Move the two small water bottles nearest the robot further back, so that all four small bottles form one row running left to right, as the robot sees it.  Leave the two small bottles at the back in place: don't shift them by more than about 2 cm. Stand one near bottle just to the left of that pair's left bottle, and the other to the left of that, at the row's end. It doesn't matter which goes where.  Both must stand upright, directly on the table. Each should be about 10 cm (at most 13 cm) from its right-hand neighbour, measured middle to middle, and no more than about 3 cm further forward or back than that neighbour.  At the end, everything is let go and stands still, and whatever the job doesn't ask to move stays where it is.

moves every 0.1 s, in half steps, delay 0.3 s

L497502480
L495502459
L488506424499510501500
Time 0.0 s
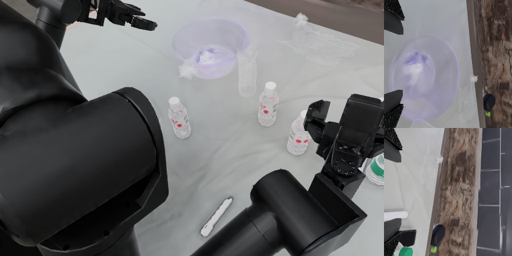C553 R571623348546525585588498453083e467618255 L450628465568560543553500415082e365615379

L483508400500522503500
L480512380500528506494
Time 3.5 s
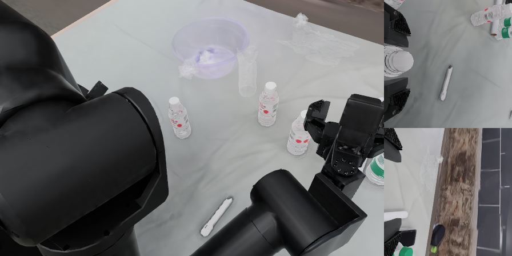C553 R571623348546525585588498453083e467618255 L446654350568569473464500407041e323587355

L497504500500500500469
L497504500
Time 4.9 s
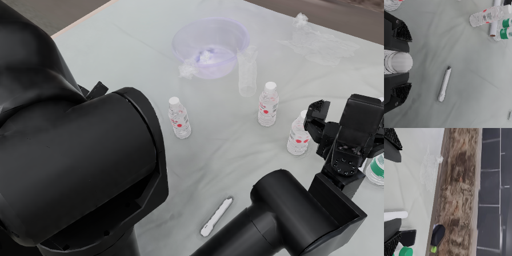C553 R571623348546525585588498453083e467618255 L447654350568568474464500407032e323588354

L590456551501500493490
L603464561501498493490
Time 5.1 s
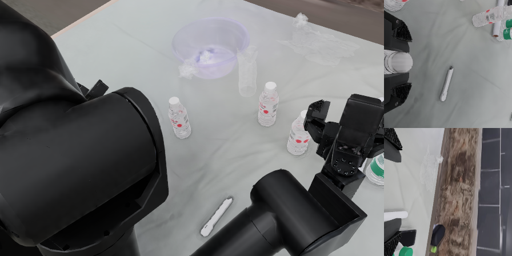C553 R571623348546525585588498453083e467618255 L447653351567570474464499407032e324589355

L611472569503498494490
L610476571503498494490
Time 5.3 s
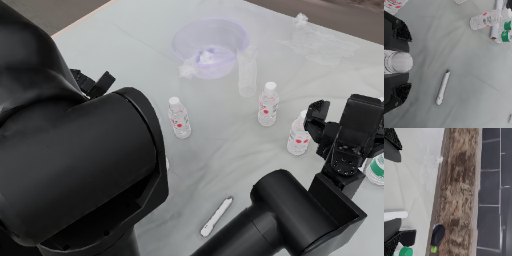C553 R571623348546525585588498453083e467618255 L452650354566570473464498407033e330596358

L608478572503498494490
L607480571503498494490
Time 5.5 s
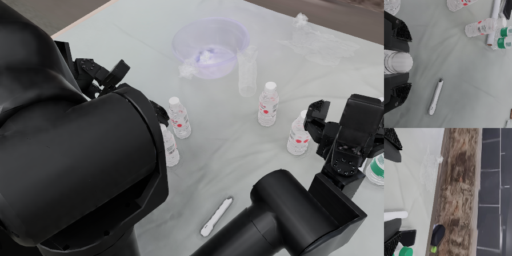C553 R571623348546525585588498453083e467618255 L461649360567570474466498406033e340606362

L604482571
L603484572
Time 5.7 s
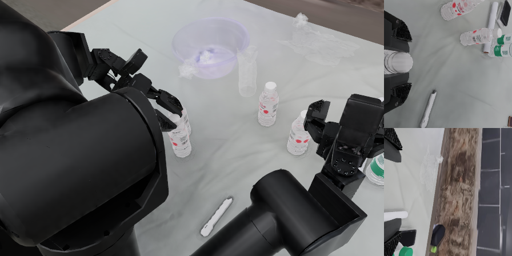C553 R571623348546525585588498453083e467618255 L471648367567570475467498406033e352612368

L601486574501498496490
L603484572
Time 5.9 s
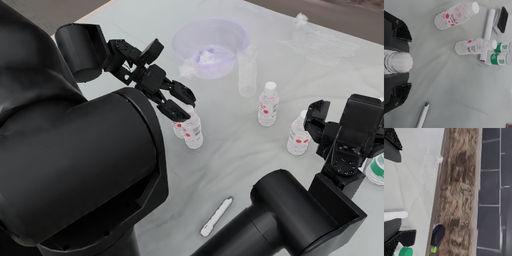C553 R571623348546525585588498453083e467618255 L481648374568570476467499405033e363616374

L601484571
L600486572501498496490
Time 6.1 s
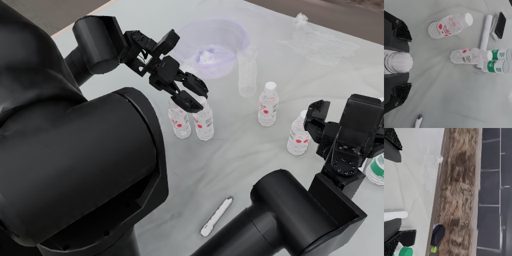C553 R571623348546525585588498453083e467618255 L490648382568570476468499405033e373617379

L598490574
L597494572
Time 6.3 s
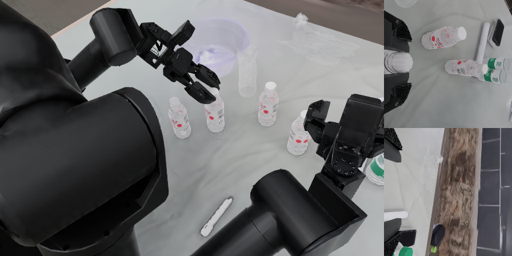C553 R571623348546525585588498453083e467618255 L500648389568569477469498405033e383617383

L586500567
L574506558
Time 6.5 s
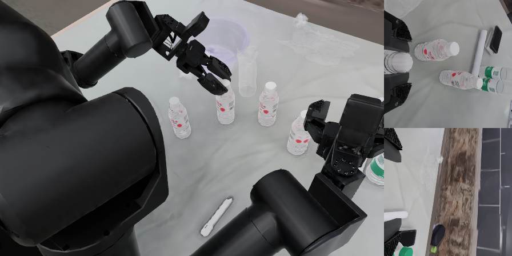C553 R571623348546525585588498453083e467618255 L509648396568569477470499405033e391615386

L547514535e531476528
L527518518e512484522
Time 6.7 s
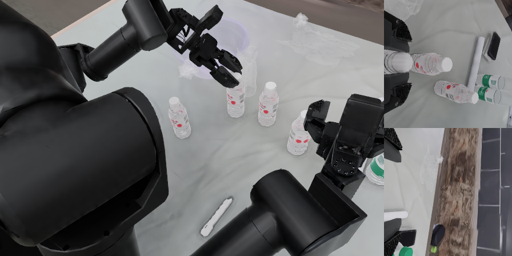C553 R571623348546525585588498453083e467618255 L518649404569569478470499405033e399613390

L511512506
L507504501
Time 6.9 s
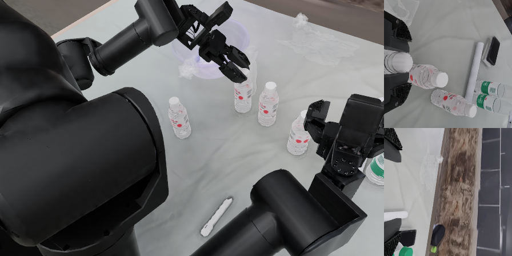C553 R571623348546525585588498453083e467618255 L524651409569569478470499405033e405610392

L506500500
L504498501
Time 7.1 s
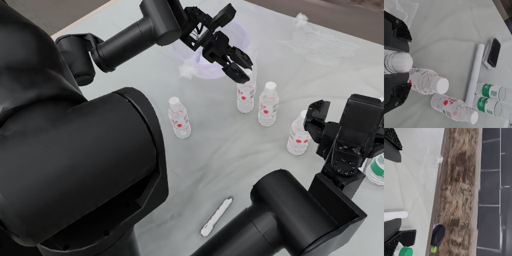C553 R571623348546525585588498453083e467618255 L525654410569569478470499405033e405609394

hold
hold
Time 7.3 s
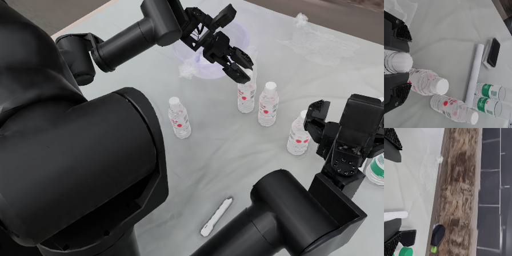C553 R571623348546525585588498453083e467618255 L526654410569568477470499405033e406609394

hold
hold
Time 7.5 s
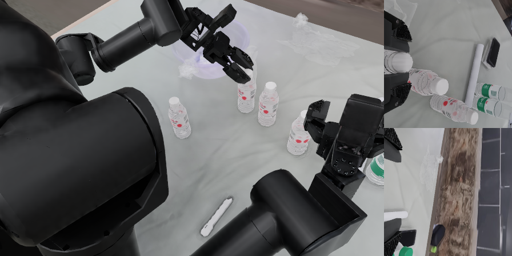C553 R571623348546525585588498453083e467618255 L526654410569568477470499405033e406609394

hold
L501498499501498499531
L500498500501498499531
L500498497500500500528
L500496500500500500514
L501496499500500500505
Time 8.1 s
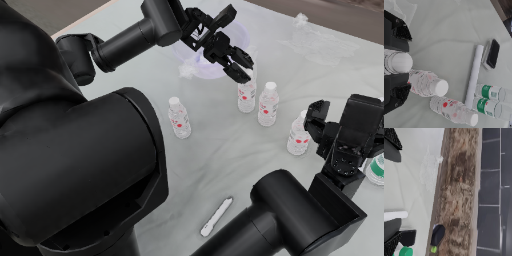C553 R571623348546525585588498453083e467618255 L526654410570568478470500404042e406609394

L500496497
L500496497
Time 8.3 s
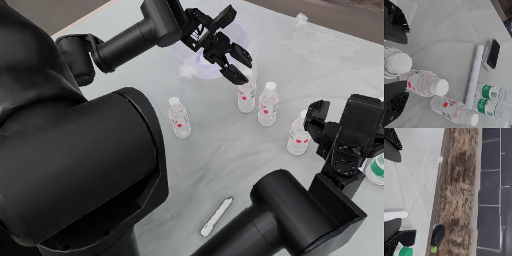C553 R571623348546525585588498453083e467618255 L526654410570568479471500404060e405609394

hold
hold
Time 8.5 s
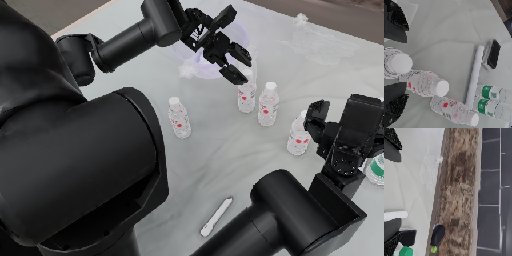C553 R571623348546525585588498453083e467618255 L526654411570569479471500404063e405609394

hold
L486482500
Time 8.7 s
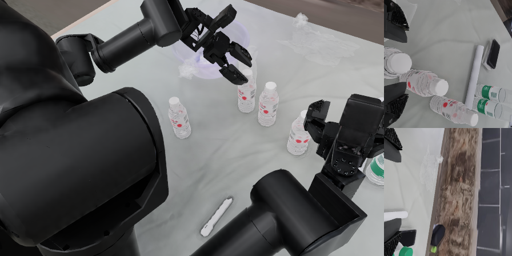C553 R571623348546525585588498453083e467618255 L526654410570568479471500404063e406609394

L473466502
L438452495499490499500
L408446486499484499500
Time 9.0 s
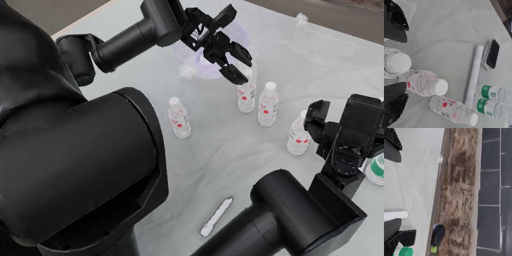C553 R571623348546525585588498453083e467618255 L526653410570569479471500404063e405609394

L385460469500482500500e399526474
L377470463500480500500e393524460
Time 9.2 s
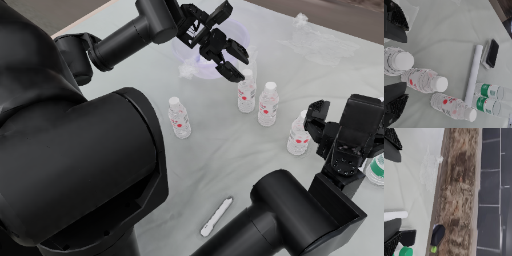C553 R571623348546525585588498453083e467618255 L522649410570569480472500404063e402610394

L371486452497480500500
L371494452499480499500
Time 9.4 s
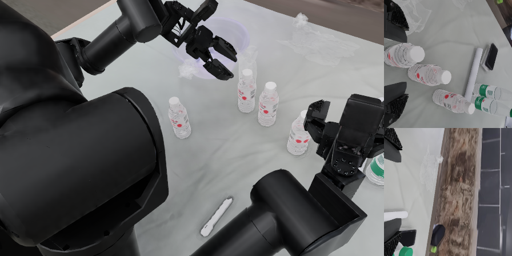C553 R571623348546525585588498453083e467618255 L512644408571568484478500402063e393612392

L368502449500480500500
L368508449499480501500
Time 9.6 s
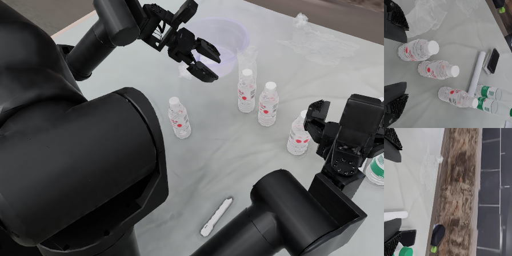C553 R571623348546525585588498453083e467618255 L499641404572568489485500401063e382615387

L376512452497482503500
L386514456499482501500
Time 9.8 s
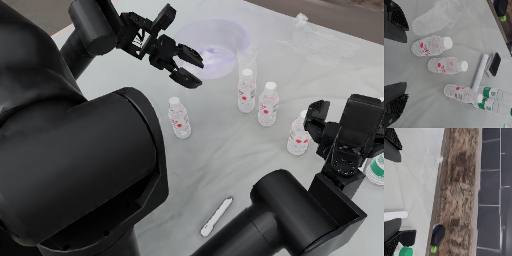C553 R571623348546525585588498453083e467618255 L486640400573568495492501400063e371616379

L415512467499486501500
L436514474497490503500
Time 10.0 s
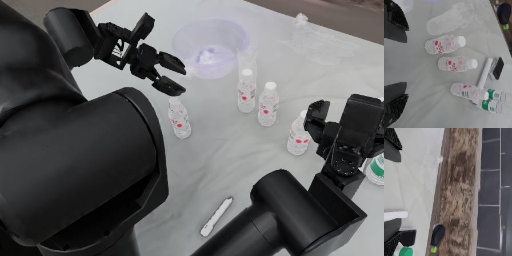C553 R571623348546525585588498453083e467618255 L474641395574568500499500400063e359615368

L469506492
L489504497
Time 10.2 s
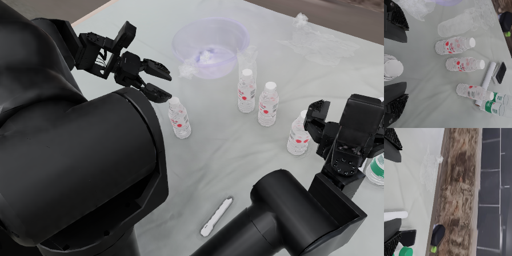C553 R571623348546525585588498453083e467618255 L464642391573568504505501400063e348611358

hold
hold
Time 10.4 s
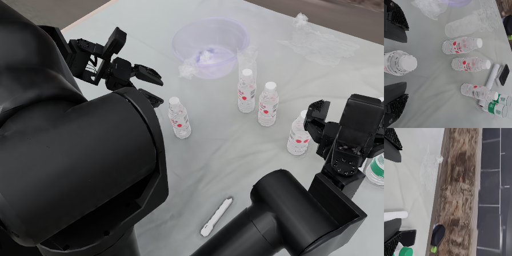C553 R571623348546525585588498453083e467618255 L459643389573568505507500400063e343608352

hold
hold
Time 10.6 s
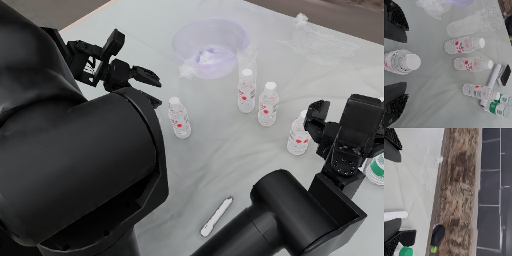C553 R571623348546525585588498453083e467618255 L458643388573569506508500400063e342607350

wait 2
L508512500
L517524500
L530542498500502500495
L540550500500502500494
L534544497497500500493
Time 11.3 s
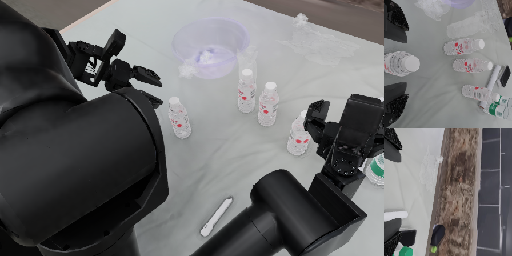C553 R571623348546525585588498453083e467618255 L459644389573568506508500400063e343608350

L528530497497500500495
L517516497500502500460
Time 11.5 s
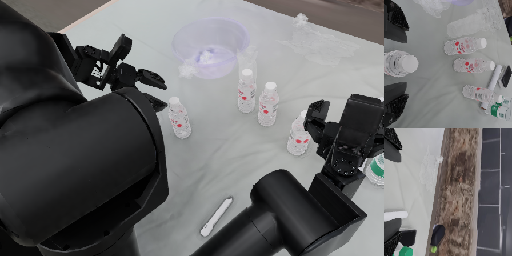C553 R571623348546525585588498453083e467618255 L462649389573568506508501400061e345609351

L511508497500502500460
L504504499500500500460
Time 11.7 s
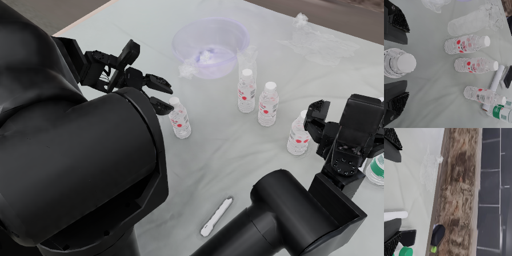C553 R571623348546525585588498453083e467618255 L465653389573568506508500400057e347611351

L501504499500500500469
L500504497500500500469
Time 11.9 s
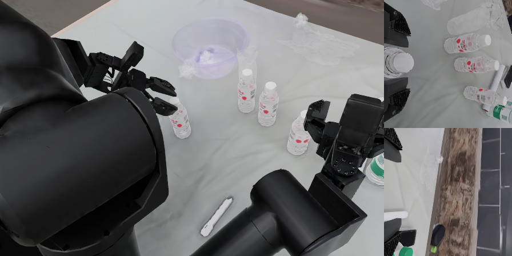C553 R571623348546525585588498453083e467618255 L467654389573568506508500400041e348611351

L500504497499500501469
hold
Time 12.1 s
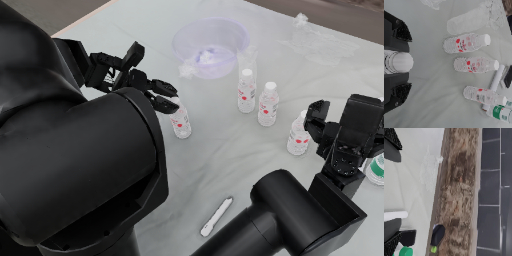C553 R571623348546525585588498453083e467618255 L467654389573568506508500400033e349611352

hold
hold
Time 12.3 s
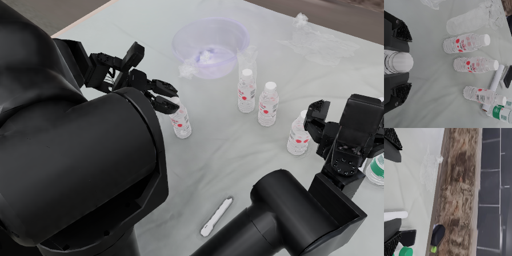C553 R571623348546525585588498453083e467618255 L467654389573568506508500400033e349611351

hold
hold
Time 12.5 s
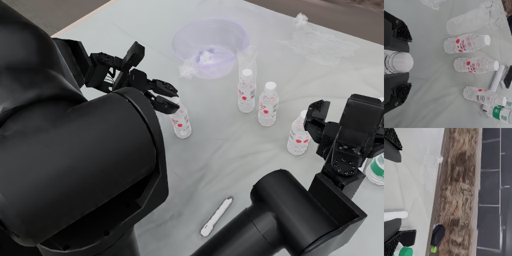C553 R571623348546525585588498453083e467618255 L467654389573568506508500400033e349612352

hold
L503488500
L504472501
L534456522
L567446543
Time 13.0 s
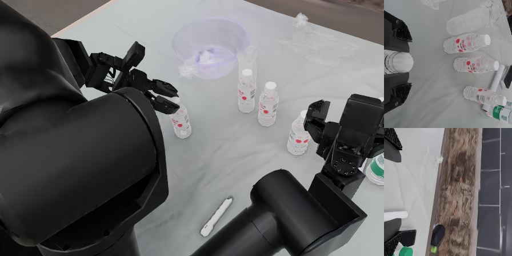C553 R571623348546525585588498453083e467618255 L467654389573569506508500400033e349612352

L597450570504498493490
L606466578504496493490
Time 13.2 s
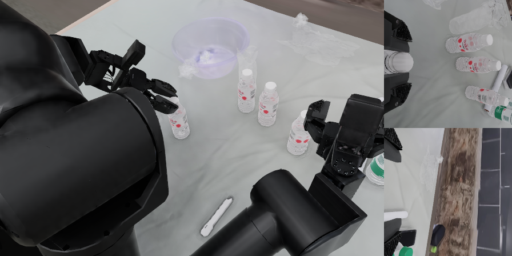C553 R571623348546525585588498453083e467618255 L467653389571570505509498400033e352613354

L609474586504496496490
L606480586503496497490
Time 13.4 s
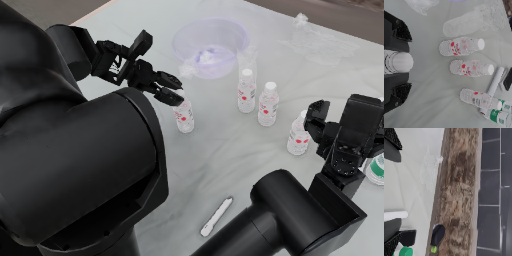C553 R571623348546525585588498453083e467618255 L474649394571570505509498400033e360617361

L604482591503496494490
L603486592503496494490
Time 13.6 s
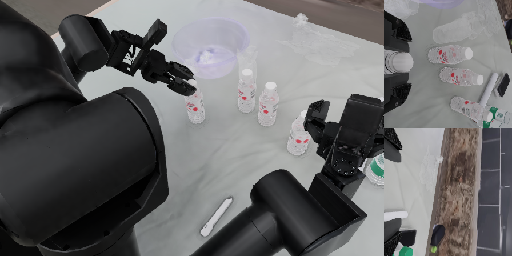C553 R571623348546525585588498453083e467618255 L483648402571570507511499401033e372619368

L589498587
L577506581503498497490e557476553
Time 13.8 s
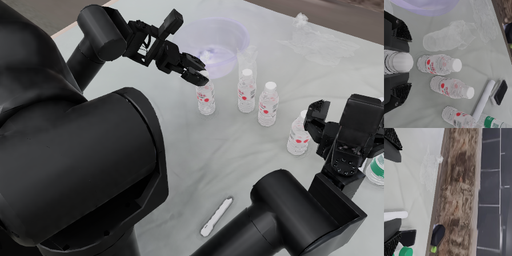C553 R571623348546525585588498453083e467618255 L493648411571570508512499401033e382619374

L549518550e527484535
L524520529
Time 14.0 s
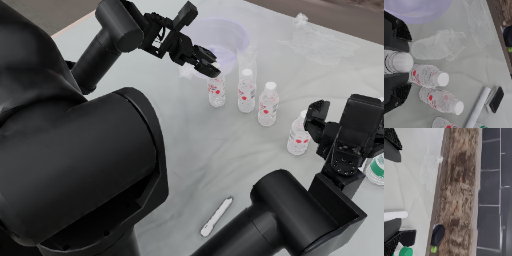C553 R571623348546525585588498453083e467618255 L502649419571570509514499401033e391618379

L510516510
L507506504
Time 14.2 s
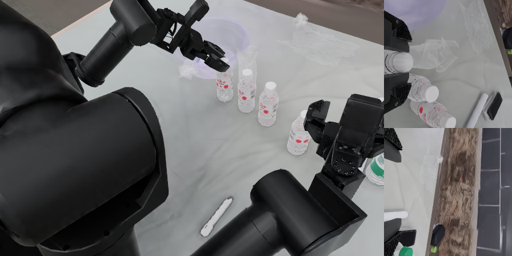C553 R571623348546525585588498453083e467618255 L509651426571570510514499401033e396616383

L503500503
Le490498507
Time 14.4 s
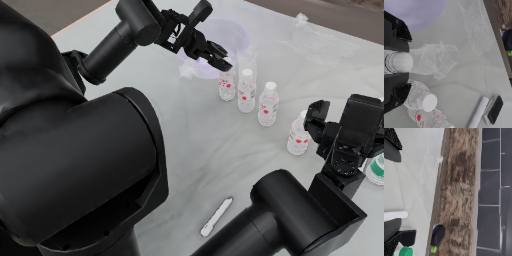C553 R571623348546525585588498453083e467618255 L510654428571569510514499401033e397615385

Le492498509
hold
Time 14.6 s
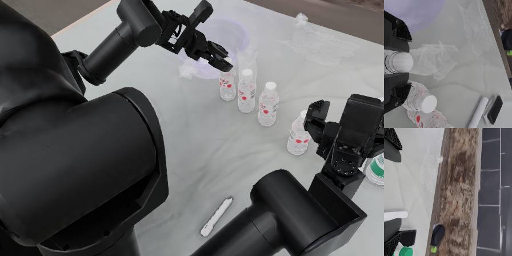C553 R571623348546525585588498453083e467618255 L511654428572569510514500401033e397615385

hold
hold
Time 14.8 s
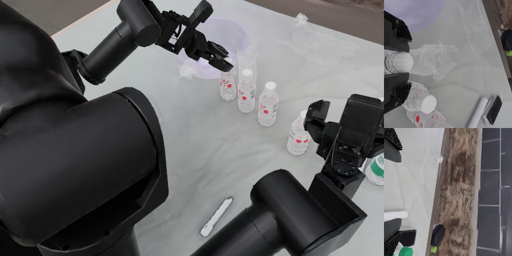C553 R571623348546525585588498453083e467618255 L511654428572569510514500401033e396615385

L500498500501500499531
L500498500501500499531
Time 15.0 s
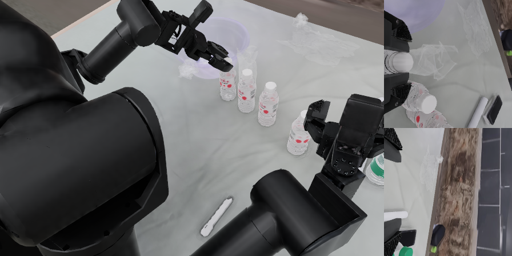C553 R571623348546525585588498453083e467618255 L511654428572569510514500401033e396615386

L500498500500500500528
L501494501501500499514
L487476499501500499505
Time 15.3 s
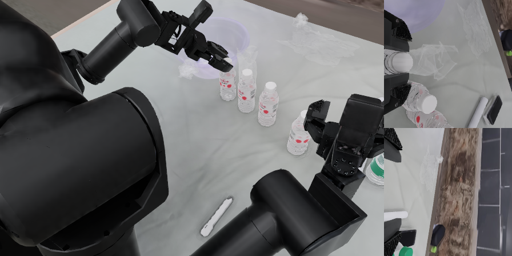C553 R571623348546525585588498453083e467618255 L511654428572569510514500401042e396615385

L473460496e473494519
L456436496e462492525
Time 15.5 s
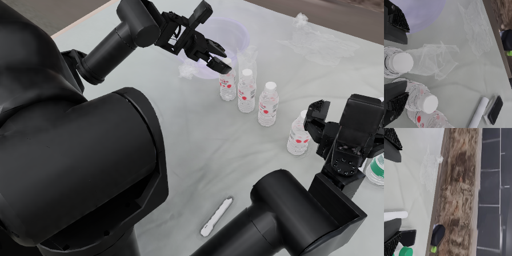C553 R571623348546525585588498453083e467618255 L511655428572569510514500401060e395615385

L442420499
L455430498
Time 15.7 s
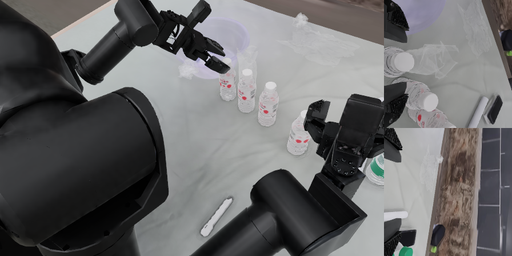C553 R571623348546525585588498453083e467618255 L509652427572569510514500401062e394615386

L467448499
L484474499
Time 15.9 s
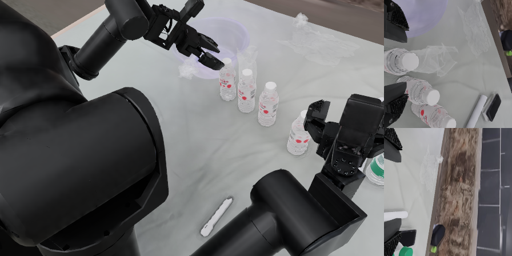C553 R571623348546525585588498453083e467618255 L504646427571569510514500401062e390614388

L497488503
L500496500
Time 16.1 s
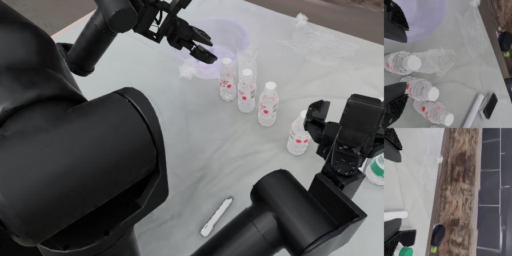C553 R571623348546525585588498453083e467618255 L499640426572569511514500401063e388614390

L500496500
L500496500
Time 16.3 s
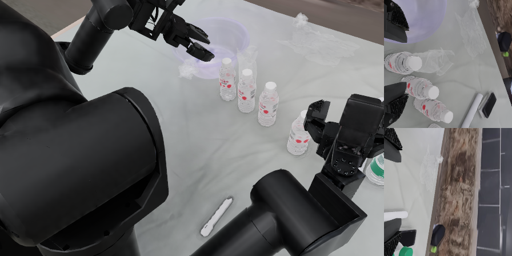C553 R571623348546525585588498453083e467618255 L498638426572569511514501401063e387614390

L500496500
L500496500
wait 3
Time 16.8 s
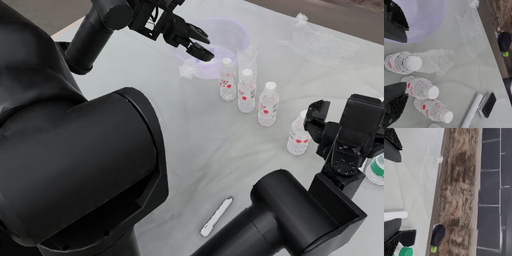C553 R571623348546525585588498453083e467618255 L498638426572569511514501401063e387614390

hold
hold
